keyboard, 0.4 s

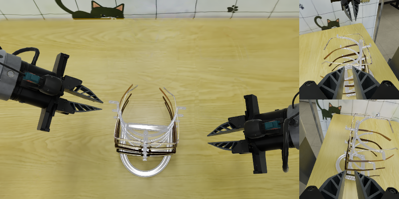R 126 603 124, -77 64 2, -4 -8 100, 13. L -104 569 184, 81 59 -8, -18 12 -98, 11. Camera 849, 0 95 32, 100 0 0

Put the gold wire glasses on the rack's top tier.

R> x1 L> r1 x1
